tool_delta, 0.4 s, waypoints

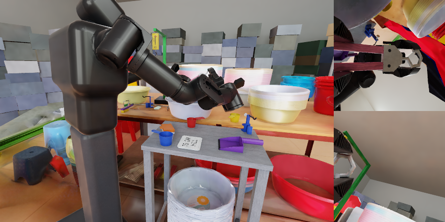R 267 50 1049, -23 -54 81, 28 76 59, 42. L 141 120 1025, 80 15 -58, -29 -75 -60, 50. Camera 360, 0 28 96, 100 0 0

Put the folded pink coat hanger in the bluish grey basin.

R500500500500500500519 L500500500500500500459
